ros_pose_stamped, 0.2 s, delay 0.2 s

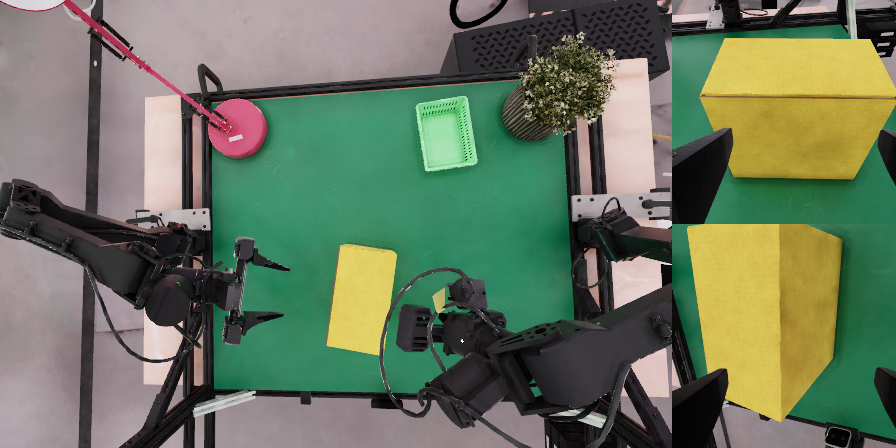R -133 -67 247, 9 48 -87, -14 -86 -49, 79. L -92 183 227, -15 -88 -44, -99 16 0, 77. Camera 0 1 854, 4 12 -99, -2 -99 -12
right_pose: {position: {x: -0.1330, y: -0.0674, z: 0.2468}, orientation: {x: -0.964, y: 0.081, z: -0.023, w: 0.253}}
right_gripper: {position: 0.0786}
left_pose: {position: {x: -0.0916, y: 0.1827, z: 0.2266}, orientation: {x: 0.551, y: -0.647, z: 0.340, w: 0.403}}
left_gripper: {position: 0.0771}

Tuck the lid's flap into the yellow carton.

finished: true
